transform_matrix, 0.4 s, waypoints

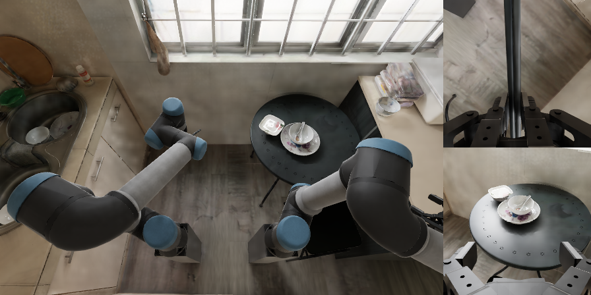R 84 -670 1085, 79 39 -47, 44 -90 0, 85. L 419 220 923, 6 6 -100, 73 68 8, 12. Camera -132 14 1828, 50 1 -87, 1 -100 0
right matrix: 0.425 0.438 0.792 0.084 0.204 -0.899 0.387 -0.670 0.882 -0.003 -0.471 1.085; gripper: 0.085
left matrix: -0.683 0.728 0.060 0.419 0.731 0.680 0.056 0.220 0.000 0.082 -0.997 0.923; gripper: 0.012

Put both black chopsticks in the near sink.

left matrix: -0.922 0.384 0.041 0.376 0.386 0.916 0.109 0.440 0.004 0.117 -0.993 0.931; gripper: 0.000
